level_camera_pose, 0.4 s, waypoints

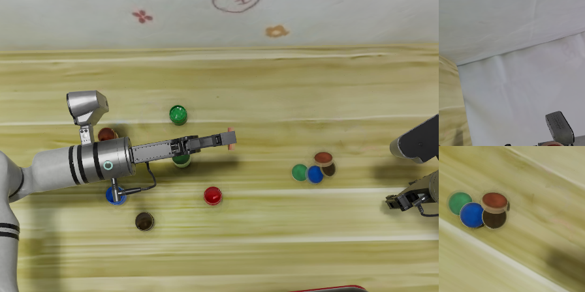R 322 782 103, -4 100 8, 85 0 52, 45. L 6 642 164, 98 3 19, 7 -97 -23, 35. Camera 863, 0 97 23, 100 0 0
R581695276496600508585500552045 L501660291598503519507403477035

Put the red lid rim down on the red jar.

R581695276496600507585500552046 L505678283592539502533426442023
